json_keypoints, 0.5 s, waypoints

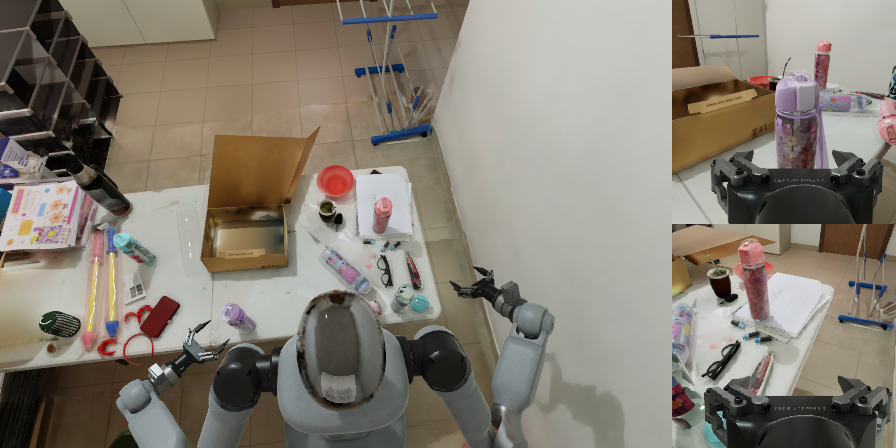R 297 -448 194, 72 33 -61, 42 -91 -1, 102. L 187 399 149, 68 -66 -31, -70 -72 -1, 95. Camera -85 7 1404, 45 -3 -89, -8 -100 -1
{"right": {"points": [210.9, -488.5, 267.2, 272.1, -393.0, 194.8, 322.8, -503.7, 194.0]}, "left": {"points": [104.4, 478.7, 186.0, 146.4, 357.9, 148.9, 226.6, 440.7, 149.5]}}

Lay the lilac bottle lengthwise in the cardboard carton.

{"left": {"points": [100.6, 469.1, 180.6, 142.8, 348.6, 143.7, 222.3, 430.8, 143.1]}}
